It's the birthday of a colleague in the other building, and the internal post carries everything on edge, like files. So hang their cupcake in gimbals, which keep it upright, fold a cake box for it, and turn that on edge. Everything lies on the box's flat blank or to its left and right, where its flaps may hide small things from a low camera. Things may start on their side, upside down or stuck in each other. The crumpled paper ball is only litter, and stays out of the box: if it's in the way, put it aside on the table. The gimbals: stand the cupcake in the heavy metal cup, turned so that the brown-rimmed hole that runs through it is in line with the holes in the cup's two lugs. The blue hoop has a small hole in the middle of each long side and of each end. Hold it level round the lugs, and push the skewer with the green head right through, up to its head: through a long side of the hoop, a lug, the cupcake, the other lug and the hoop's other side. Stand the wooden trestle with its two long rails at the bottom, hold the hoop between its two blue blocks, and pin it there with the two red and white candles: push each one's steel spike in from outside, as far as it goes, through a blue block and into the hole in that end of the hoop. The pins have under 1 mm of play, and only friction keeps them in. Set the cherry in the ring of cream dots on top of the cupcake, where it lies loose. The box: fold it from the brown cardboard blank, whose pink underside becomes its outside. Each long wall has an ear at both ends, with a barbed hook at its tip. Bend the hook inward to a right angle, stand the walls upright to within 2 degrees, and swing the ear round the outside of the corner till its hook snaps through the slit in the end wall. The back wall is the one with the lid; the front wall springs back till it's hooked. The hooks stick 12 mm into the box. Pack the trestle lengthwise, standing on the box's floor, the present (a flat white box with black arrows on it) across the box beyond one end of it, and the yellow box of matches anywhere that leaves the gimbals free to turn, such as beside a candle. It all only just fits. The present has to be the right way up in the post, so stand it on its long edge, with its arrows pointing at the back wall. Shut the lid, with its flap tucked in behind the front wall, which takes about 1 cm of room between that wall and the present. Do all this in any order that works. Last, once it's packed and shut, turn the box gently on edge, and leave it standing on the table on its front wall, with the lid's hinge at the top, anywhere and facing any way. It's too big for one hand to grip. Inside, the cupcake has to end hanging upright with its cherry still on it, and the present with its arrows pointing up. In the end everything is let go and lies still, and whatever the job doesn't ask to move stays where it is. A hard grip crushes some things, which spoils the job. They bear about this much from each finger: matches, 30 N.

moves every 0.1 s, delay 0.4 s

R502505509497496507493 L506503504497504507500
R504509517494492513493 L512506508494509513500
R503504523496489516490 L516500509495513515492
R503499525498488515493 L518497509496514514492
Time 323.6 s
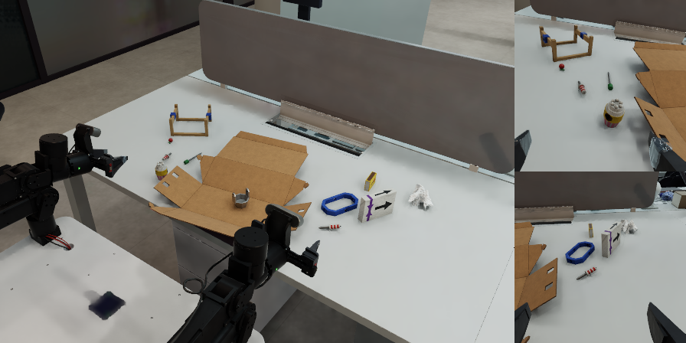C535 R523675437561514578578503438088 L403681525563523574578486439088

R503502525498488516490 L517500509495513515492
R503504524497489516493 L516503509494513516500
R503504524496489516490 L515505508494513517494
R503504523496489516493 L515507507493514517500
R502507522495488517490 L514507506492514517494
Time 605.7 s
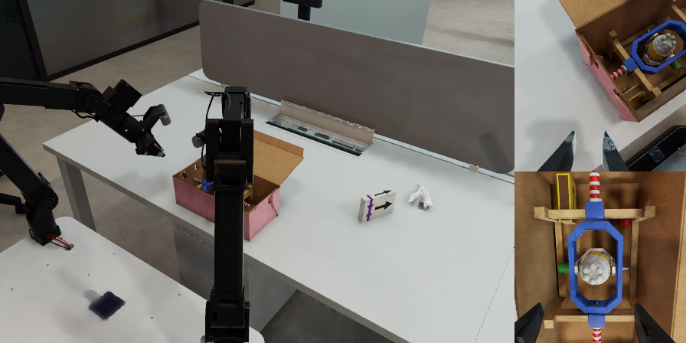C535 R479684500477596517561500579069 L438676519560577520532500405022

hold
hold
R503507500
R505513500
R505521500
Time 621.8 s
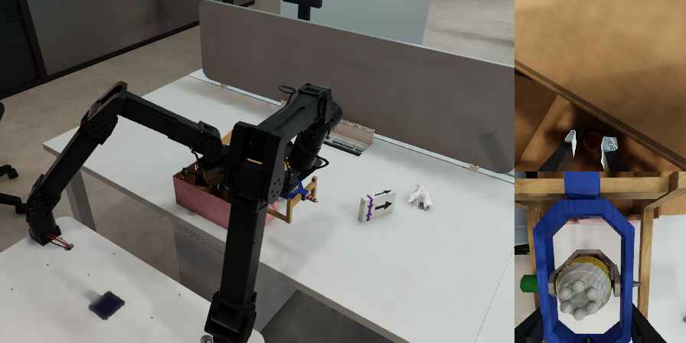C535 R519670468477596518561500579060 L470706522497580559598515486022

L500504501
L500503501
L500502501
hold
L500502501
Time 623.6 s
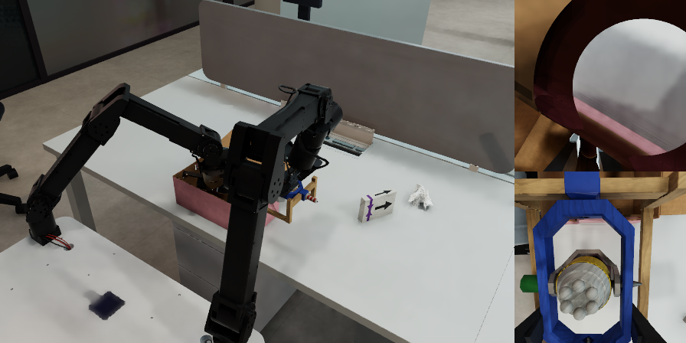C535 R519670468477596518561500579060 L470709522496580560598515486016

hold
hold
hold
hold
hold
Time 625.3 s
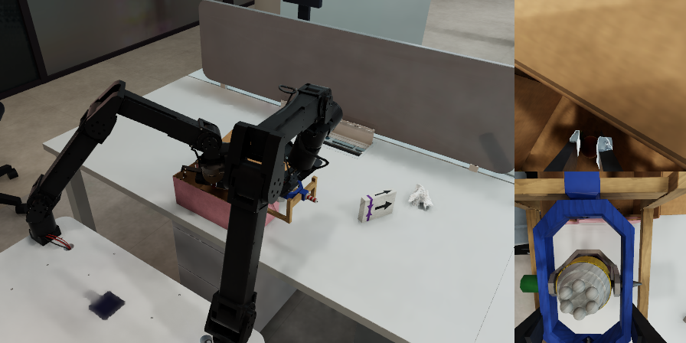C535 R519670468477596518561500579060 L470705522496581559598516486016

L496461497
L486466500499506498500
L476471503497513497500
L474480505496518496500
L475489508496520495500
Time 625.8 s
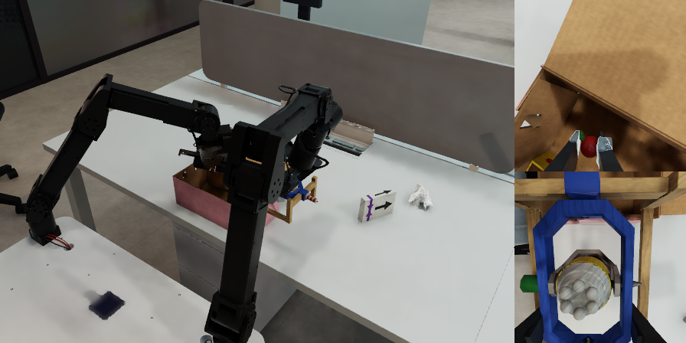C535 R519670468477596518561500579060 L470689521497581559598515485016

L478496507496519496500
L483495506497517495500
L488496504498515496500
L495497502499509497500
L496497502499508497500
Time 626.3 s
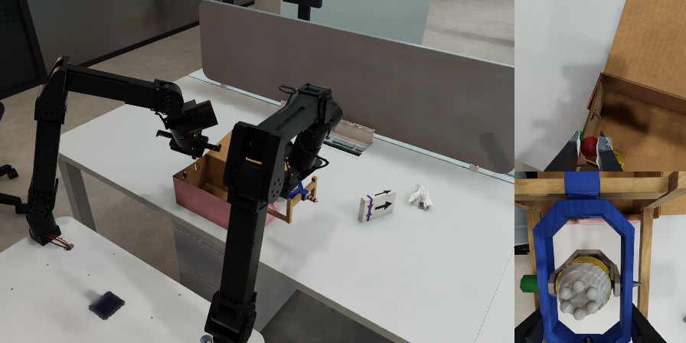C535 R519670468477596518561500579060 L457680523511585552593509465016

L494497502499507497500
L494496503499507497500
L496497503500506498500
L496498502500506498500
L496498501500505498500
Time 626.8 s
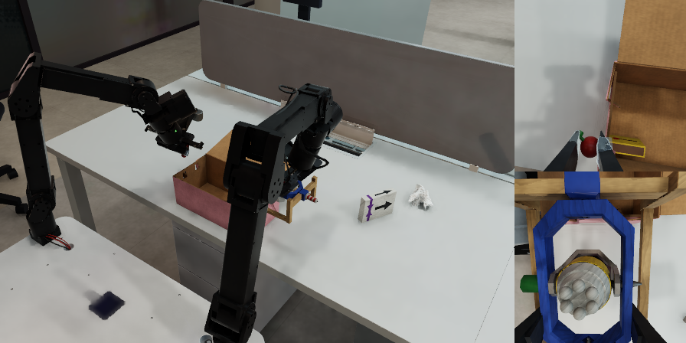C535 R519670468477596518561500579060 L451679523523586545586503449016

L496497502499505497500
L498497502500504498500
L501498501500503498500
L502499501
L502499501
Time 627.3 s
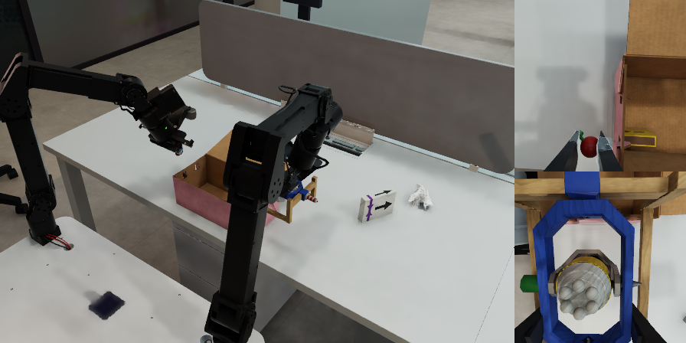C535 R519670468477596518561500579060 L447679524528587541581501442016

L503498501
L503498501
L502498501
hold
hold
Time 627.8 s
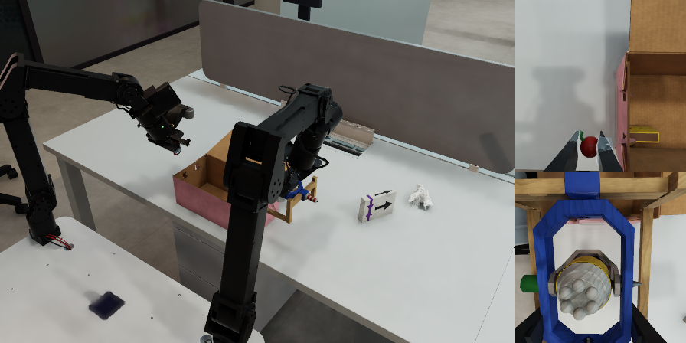C535 R519670468477596518561500579060 L446679525530587539580500440015

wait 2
R490500508
R480501517
R473501523
R474502524
R476503524
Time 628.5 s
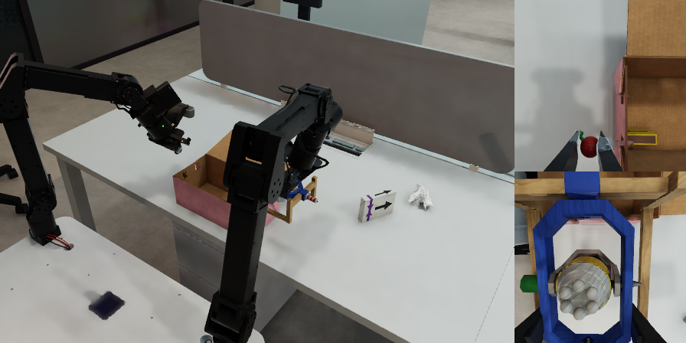C535 R519670468477596518561500579060 L446678525531586539580499440015

R477502524
R477502524
R477502523
R477503523
R477503524
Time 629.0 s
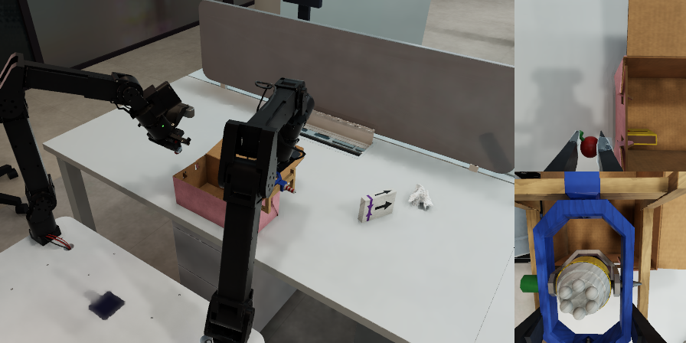C535 R507670477476595518560501580060 L446678525531586539580499440015

R486502516
R488502514
R488501515
R486502515
R491502509
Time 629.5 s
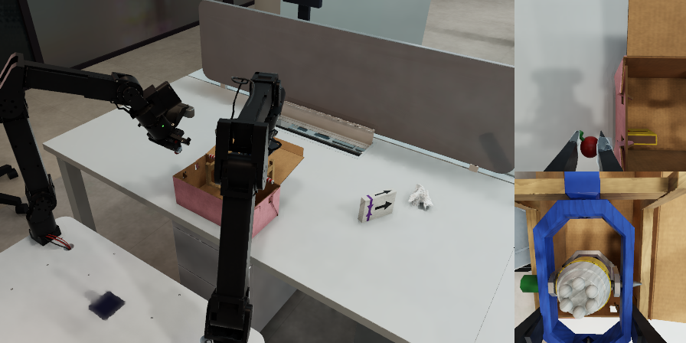C535 R495671488476596517560501580060 L446678525531586539580499440015

R495502508
R495501508
R494502508
R493502507
R495502507
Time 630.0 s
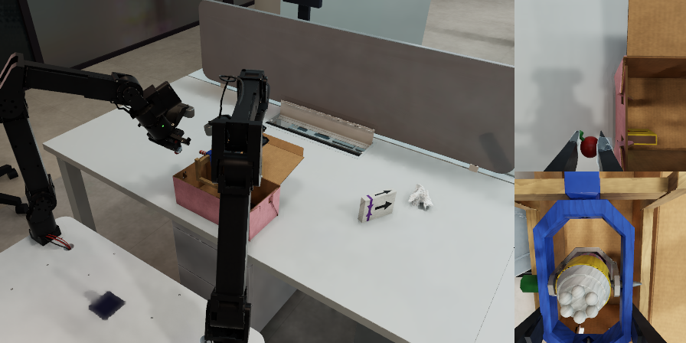C535 R488671494476595517560501580060 L446678525531586539580499440015

R496501507
R496501507
R497501506
R499502504
R501502502
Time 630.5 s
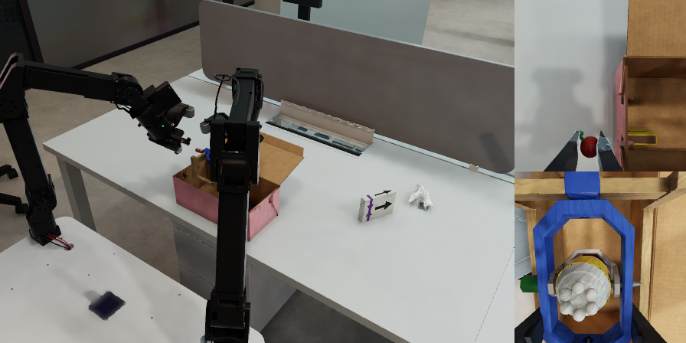C535 R485671496476596517561501579060 L446678525531586539580499440015

R502501502
R501501502
R501501502
R501501502
hold
hold
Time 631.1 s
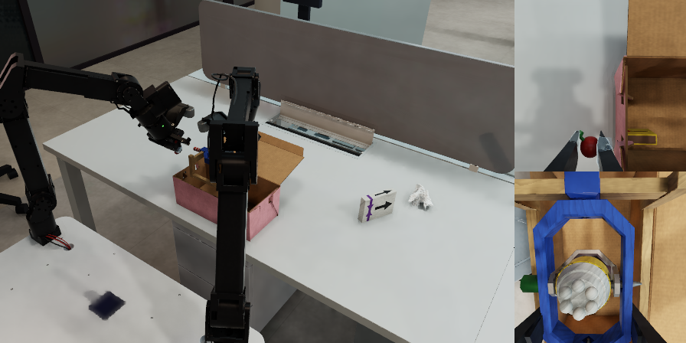C535 R483671498476596517561501579060 L446678525531586539580499440015

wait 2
R500504501
R500509501
R500512501
R500510501
R499509502
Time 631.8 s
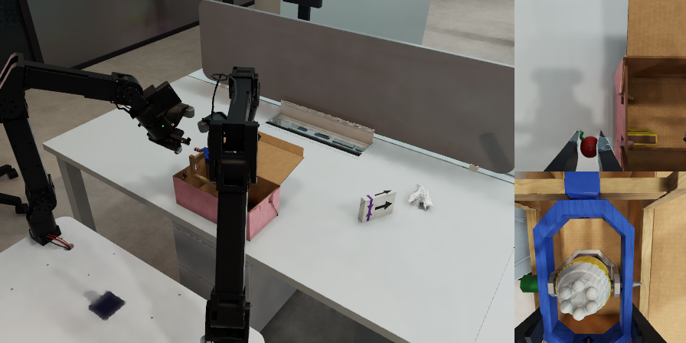C535 R484672498477596517561500579060 L446678525531586539580499440015

R499510501
R498512501
R498514501
R498515502
R498516502
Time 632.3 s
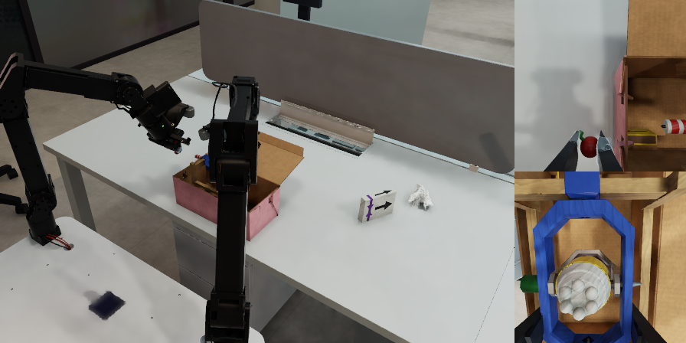C535 R483678499477596516561501579060 L446678525531586539580499440015

R498516502
R497516502
R497514502
R497513502
R497512502
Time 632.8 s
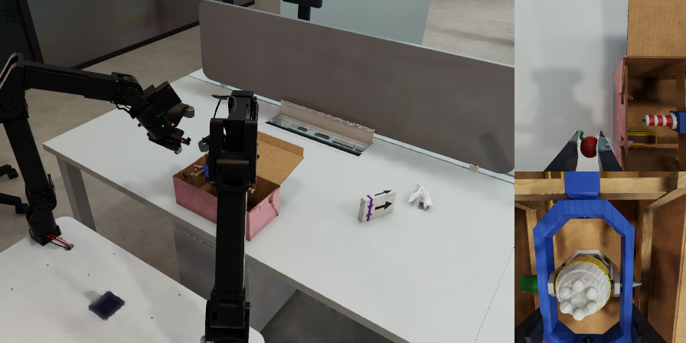C535 R483687499477596516561501579060 L446678525531586539580499440015

R497512502
R498510501
R499509500
R499508500
R499509500
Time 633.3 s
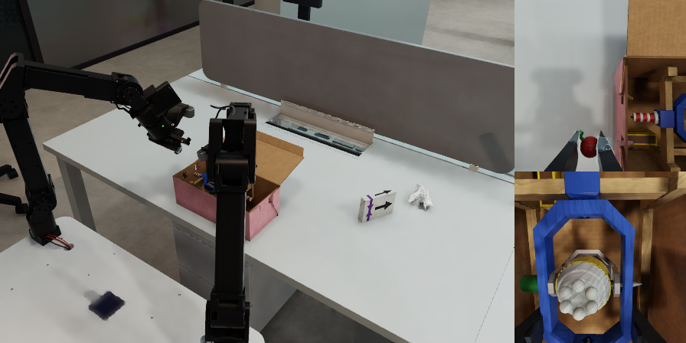C535 R481694500477596517561500579060 L446678525531586539580499440015

R499507500
R499507499
R499507499
R500506499
R500503499
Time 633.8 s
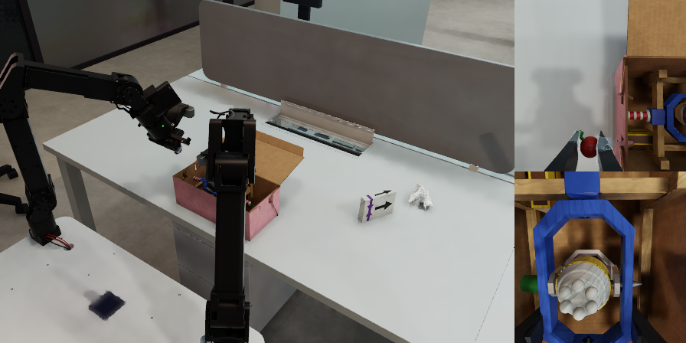C535 R481698500477596518561500579060 L446678525531586539580499440015

hold
hold
hold
hold
hold
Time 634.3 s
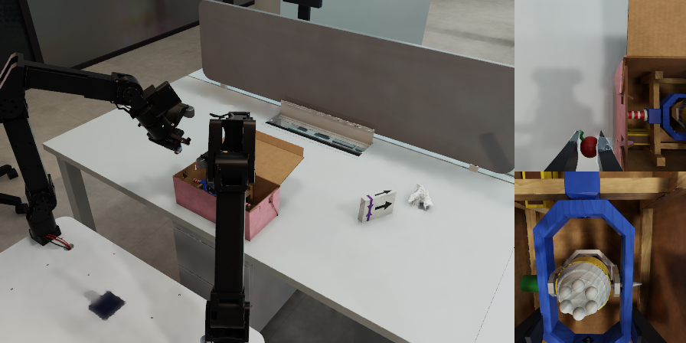C535 R481700500477596518561500579060 L446678525531586539580499440015

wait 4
R500500500500500500514
R500500500500500500506
hold
hold
hold
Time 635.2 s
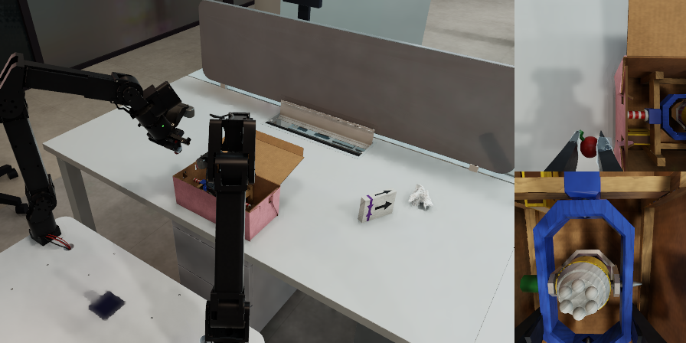C535 R481700500477596518561500579061 L446678525531586539580499440015

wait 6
R500493499
R500486499
R500473500
R500464500
R507462497499504500500
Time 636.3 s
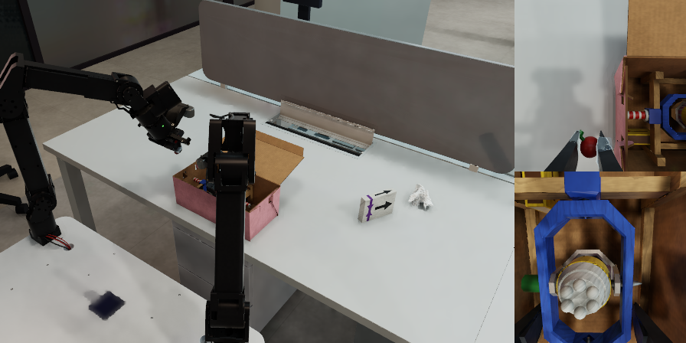C535 R481700500477596518561500579066 L446678525531586539580499440015

R513464495499508500500
R513476495499508500500
R522489495499513500500
R530498496500519500500
R534501497501521499495 L512503492
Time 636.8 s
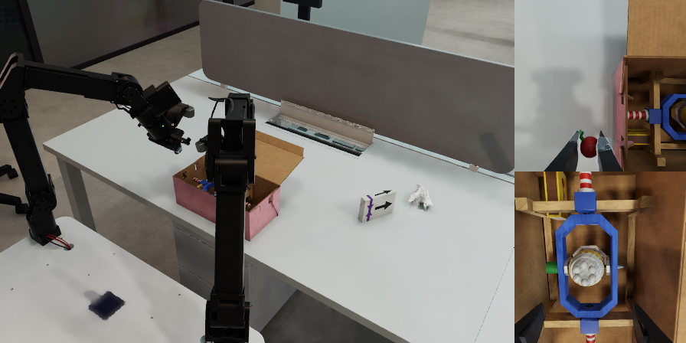C535 R481686501478596519563499578066 L446678525531586539580499440015

R533500500502520499495 L525506484
R524500501501515499500 L526506484
R523500500501515499500 L525506486
R527501499501516499500 L528506485
R525500500502515499500 L524506485
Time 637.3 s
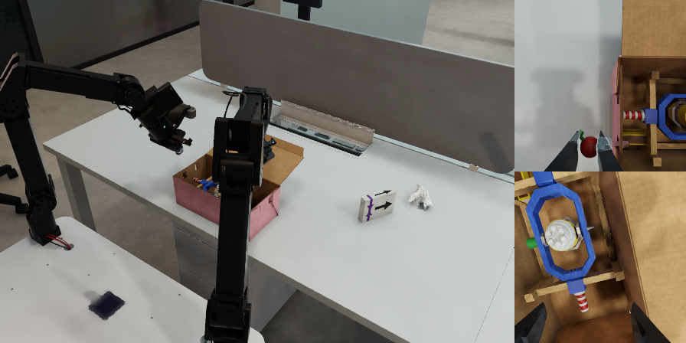C535 R493682498482595524580500560063 L449679523531587539579499439015

R526500500502515499500 L524506485
R527500500502517499500 L527506485
R524500500501515499500 L523506486
R526500500501515499494 L522507485
R528500499501516499494 L526507485
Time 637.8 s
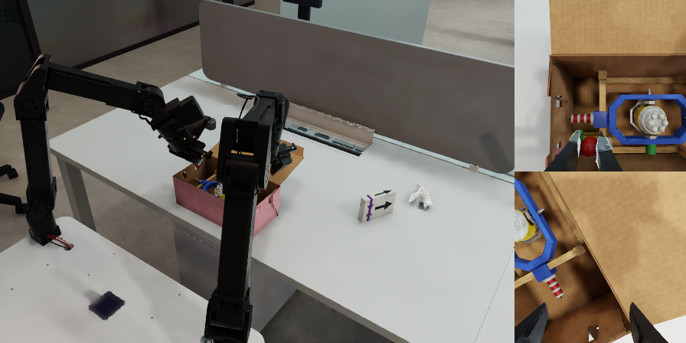C535 R504682497489595529592499539061 L462682515532587538579498438015

R525500499501515499500 L523507486
R528500499501517498500 L510504493
R532500499502520499500
R537500498502522499500 L498500503
R540501497502523499500 L498501502
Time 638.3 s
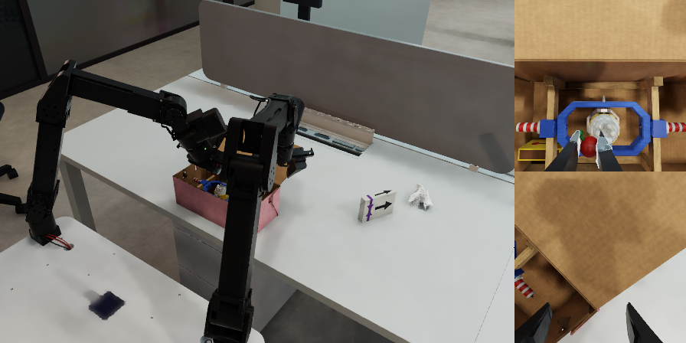C535 R515682497496595531599499517056 L475685507532586539579498438015

R538501498502523499494 L498501502
R537502500501523499494 L499501502
R538502499501523499495
R538502497501523499500
R539502497501523499500
